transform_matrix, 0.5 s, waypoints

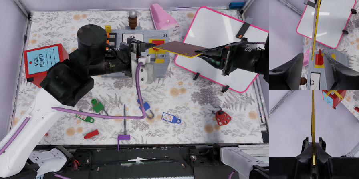R 289 -168 396, 54 66 -52, -70 2 -71, 4. L 286 -30 407, 23 -94 -24, -77 -3 -64, 34. Camera 22 27 893, 31 -1 -95, -3 -100 0
right matrix: 0.463 -0.700 0.544 0.289 -0.751 0.017 0.661 -0.168 -0.472 -0.714 -0.518 0.396; gripper: 0.004
left matrix: -0.594 -0.771 0.229 0.286 -0.331 -0.025 -0.943 -0.030 0.733 -0.636 -0.240 0.407; gripper: 0.034

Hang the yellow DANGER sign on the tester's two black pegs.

right matrix: 0.474 -0.706 0.527 0.273 -0.715 0.040 0.698 -0.166 -0.514 -0.707 -0.485 0.411; gripper: 0.000
left matrix: -0.684 -0.713 0.156 0.270 -0.262 0.041 -0.964 -0.051 0.681 -0.700 -0.214 0.420
